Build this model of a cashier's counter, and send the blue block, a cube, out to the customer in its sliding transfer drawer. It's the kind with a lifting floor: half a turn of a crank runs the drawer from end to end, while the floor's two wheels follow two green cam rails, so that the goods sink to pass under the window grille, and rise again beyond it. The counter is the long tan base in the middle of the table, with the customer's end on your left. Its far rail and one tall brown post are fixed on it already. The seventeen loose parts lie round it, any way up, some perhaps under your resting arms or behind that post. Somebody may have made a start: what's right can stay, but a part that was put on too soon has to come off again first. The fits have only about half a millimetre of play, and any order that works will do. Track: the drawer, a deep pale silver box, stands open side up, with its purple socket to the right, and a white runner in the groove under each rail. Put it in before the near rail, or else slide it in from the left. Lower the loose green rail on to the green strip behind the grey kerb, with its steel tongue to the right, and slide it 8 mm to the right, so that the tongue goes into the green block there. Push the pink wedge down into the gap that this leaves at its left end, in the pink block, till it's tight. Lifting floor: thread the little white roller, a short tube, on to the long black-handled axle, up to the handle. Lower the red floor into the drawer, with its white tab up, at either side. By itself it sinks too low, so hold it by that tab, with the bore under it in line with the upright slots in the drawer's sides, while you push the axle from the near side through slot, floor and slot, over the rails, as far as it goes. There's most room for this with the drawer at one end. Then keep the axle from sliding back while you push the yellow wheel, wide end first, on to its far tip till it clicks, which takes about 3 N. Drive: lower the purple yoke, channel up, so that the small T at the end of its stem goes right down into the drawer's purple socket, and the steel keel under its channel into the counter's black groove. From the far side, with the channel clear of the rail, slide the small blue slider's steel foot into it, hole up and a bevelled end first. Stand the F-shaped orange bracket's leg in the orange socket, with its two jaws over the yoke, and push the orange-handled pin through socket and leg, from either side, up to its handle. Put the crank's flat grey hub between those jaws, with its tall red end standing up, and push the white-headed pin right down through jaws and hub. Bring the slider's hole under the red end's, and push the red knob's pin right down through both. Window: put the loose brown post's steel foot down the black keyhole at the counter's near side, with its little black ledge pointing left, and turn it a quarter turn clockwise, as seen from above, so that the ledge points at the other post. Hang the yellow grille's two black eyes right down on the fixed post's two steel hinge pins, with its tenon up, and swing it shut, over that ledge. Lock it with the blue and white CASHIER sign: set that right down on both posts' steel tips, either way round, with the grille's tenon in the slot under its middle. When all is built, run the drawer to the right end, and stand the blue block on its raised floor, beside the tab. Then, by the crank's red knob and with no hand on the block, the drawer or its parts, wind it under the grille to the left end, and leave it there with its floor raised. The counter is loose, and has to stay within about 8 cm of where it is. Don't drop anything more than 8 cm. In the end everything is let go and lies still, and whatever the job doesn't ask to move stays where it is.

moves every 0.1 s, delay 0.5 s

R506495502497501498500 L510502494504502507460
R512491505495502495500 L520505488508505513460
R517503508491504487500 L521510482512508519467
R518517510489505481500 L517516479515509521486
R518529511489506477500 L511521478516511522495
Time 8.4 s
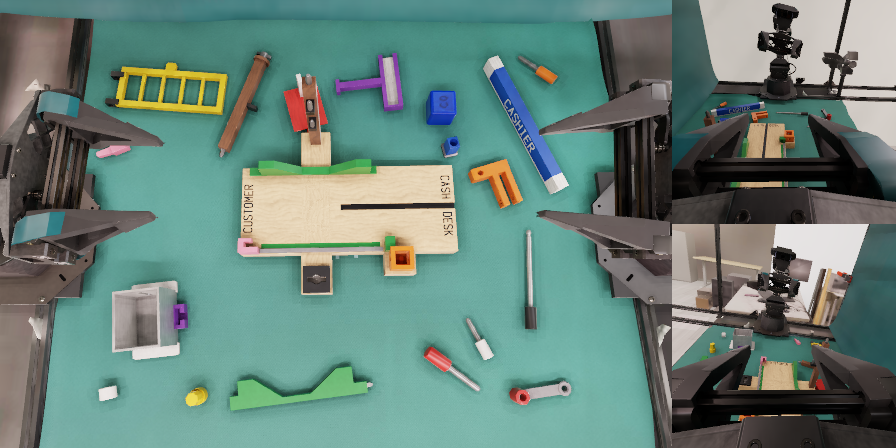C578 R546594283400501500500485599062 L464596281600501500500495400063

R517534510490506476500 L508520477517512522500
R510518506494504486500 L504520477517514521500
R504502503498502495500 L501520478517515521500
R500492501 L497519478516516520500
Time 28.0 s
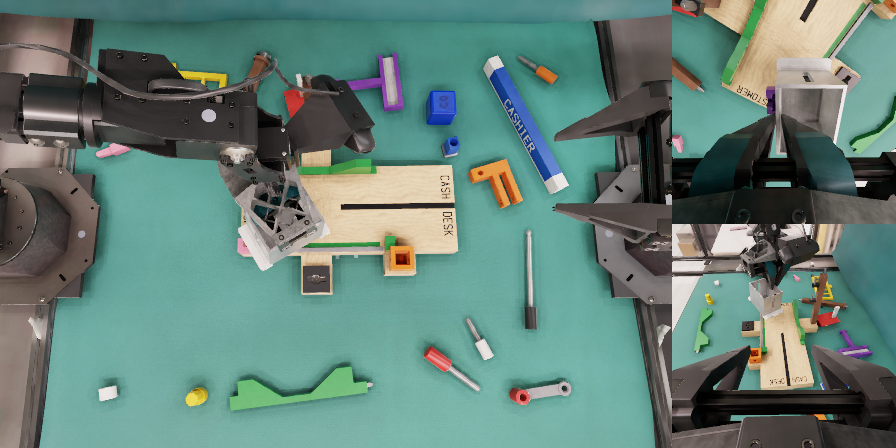C578 R555608288408538506506501600062 L484641287496600500549502413004

L507500497500530499497
L507500497500531499497
L507501497500531499497
L507501497500530498497
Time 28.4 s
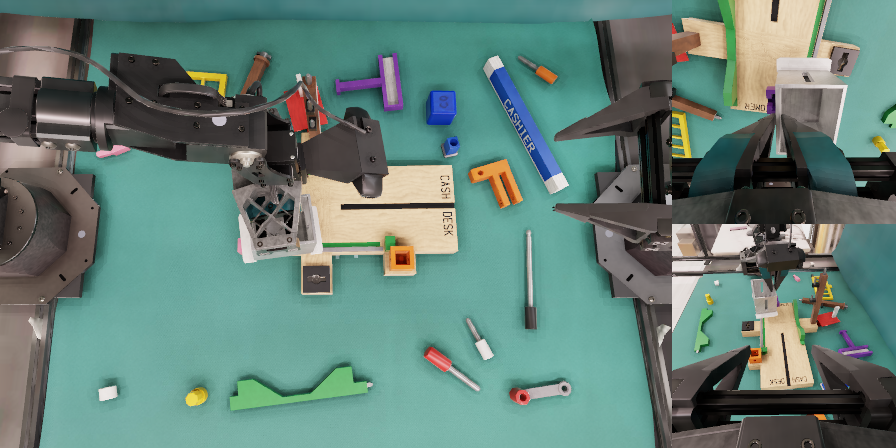C578 R555608288408538506506501600062 L486641286496600501511501401004

L507501496500530498497
L507501496499530499497
L507501497500530499497
L507502498500530499497
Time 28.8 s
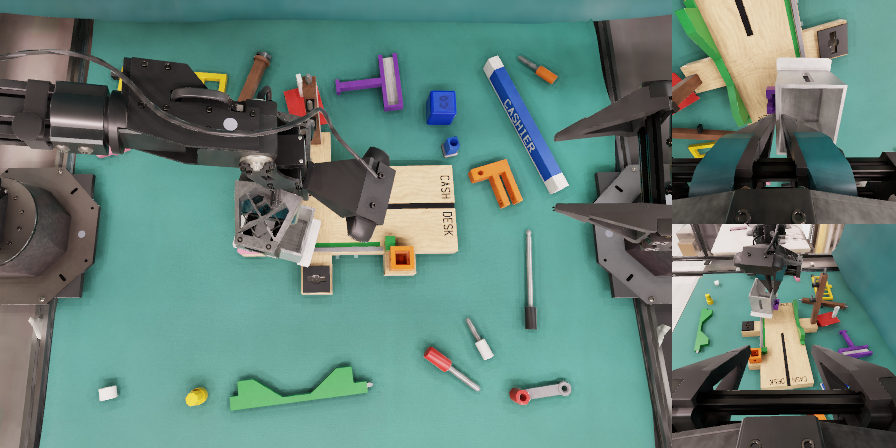C578 R555608288408538506506501600062 L487642285496600502471501404004

L506503499500530499497
L506505500499530499497
L505506499499530500497
L505507501499529499497
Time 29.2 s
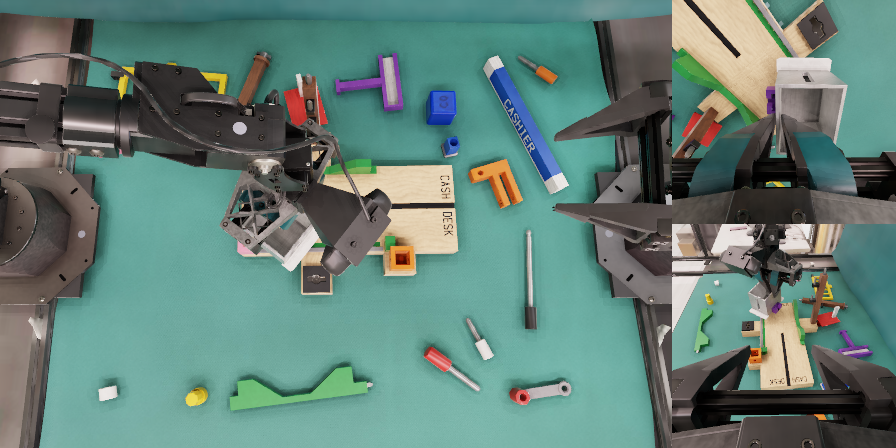C578 R555608288408538506506501600062 L488644285497600503436500423004

L504508502499529500497
L505506504499526498497
L505504507499522498497
L503502507499512498497
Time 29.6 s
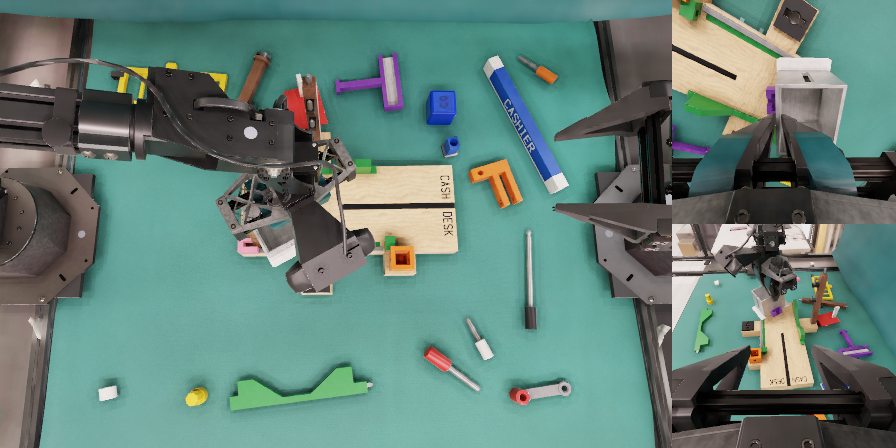C578 R555608288408538506506501600062 L489646284498600503411499455004

L501501504499503499497
hold
hold
hold
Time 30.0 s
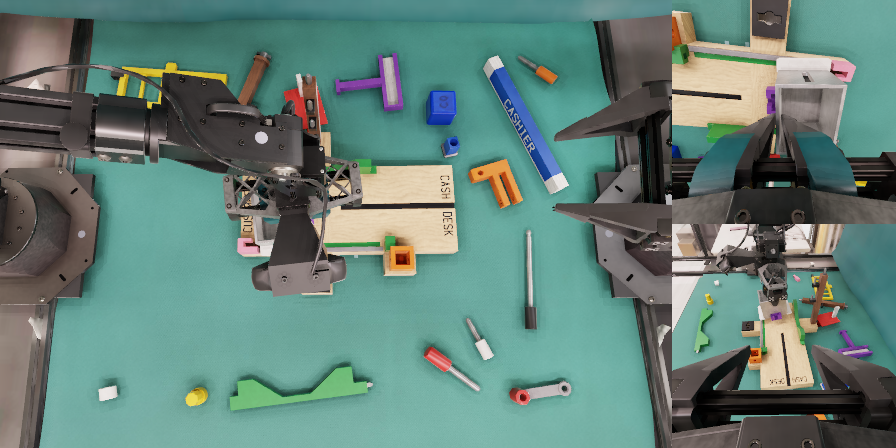C578 R555608288408538506506501600062 L490649285500600502400500491004

hold
hold
hold
hold
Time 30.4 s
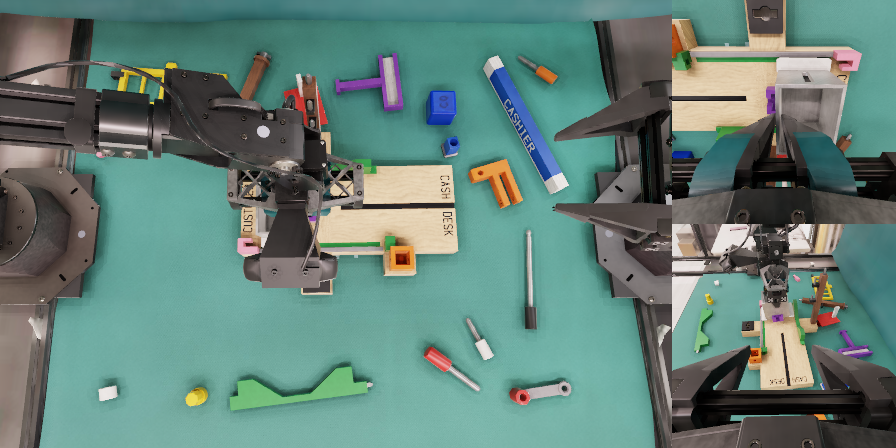C578 R555608288408538506506501600062 L491649286501600502400501498004

hold
hold
hold
hold
L499499500494501499497
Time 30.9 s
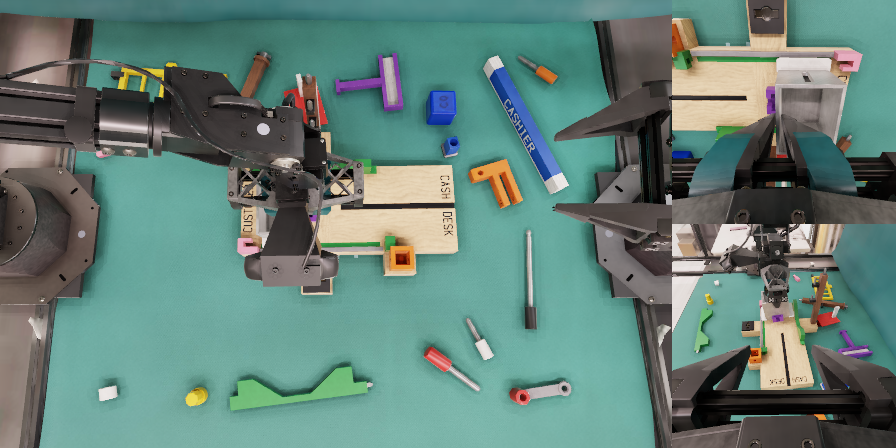C578 R555608288408538506506501600062 L491649286501600501400501498004

L500499501488501498497
L501498504490499498497
L500498502495499498497
hold
L500498497
L500497497
L500497498
L500497498
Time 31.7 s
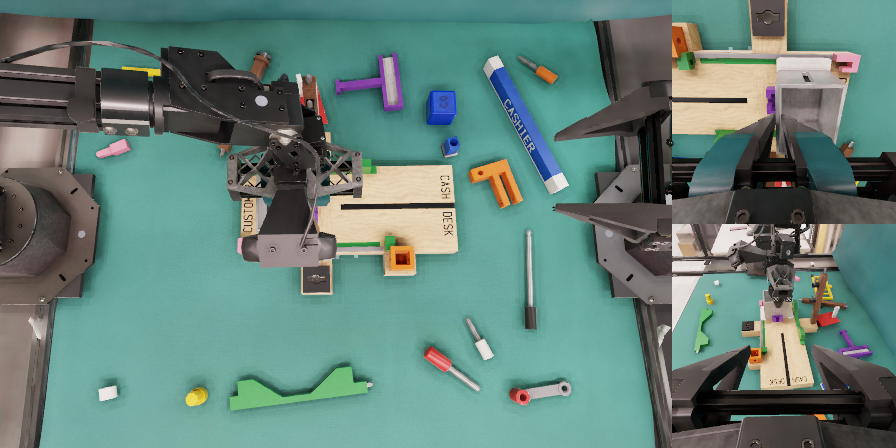C578 R555608288408538506506501600062 L491649287502600491400502497004

L501498498
hold
hold
hold
